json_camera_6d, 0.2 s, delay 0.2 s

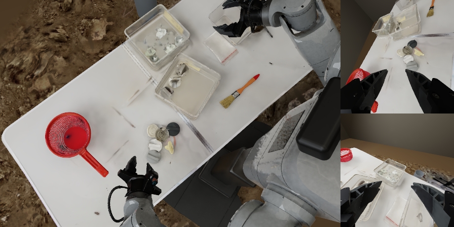R 172 -321 919, -74 -17 65, 36 -92 17, 79. L -97 163 911, -5 -52 85, 79 50 35, 45. Camera 1060, 0 -23 -97
{"right": {"position": [0.172, -0.321, 0.919], "rotation": [-0.566, -0.353, -0.745, 0.356, -0.920, 0.166], "gripper": 0.079}, "left": {"position": [-0.097, 0.163, 0.911], "rotation": [0.613, -0.689, -0.386, 0.789, 0.504, 0.352], "gripper": 0.045}}

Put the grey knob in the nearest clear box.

{"right": {"position": [0.172, -0.321, 0.919], "rotation": [-0.566, -0.353, -0.745, 0.356, -0.920, 0.166], "gripper": 0.079}, "left": {"position": [-0.085, 0.160, 0.925], "rotation": [0.810, -0.512, -0.286, 0.585, 0.741, 0.330], "gripper": 0.033}}
